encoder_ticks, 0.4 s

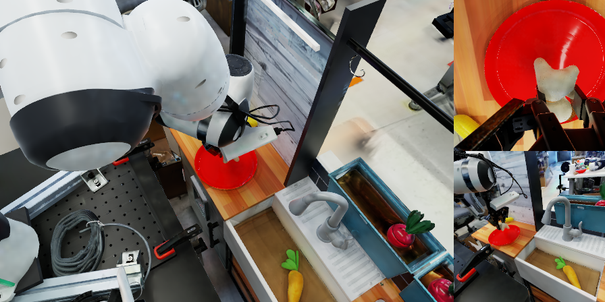R joints -27 52 29 -117 -49 157 -53, 539 92 180, -1 11 -99, -100 -3 1, 33. Camera 295 -386 972, 26 50 -83, 89 -46 0
1741,2643,2374,717,1494,3840,1444,33

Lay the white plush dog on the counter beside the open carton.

1900,2628,2311,726,1525,3892,1753,0
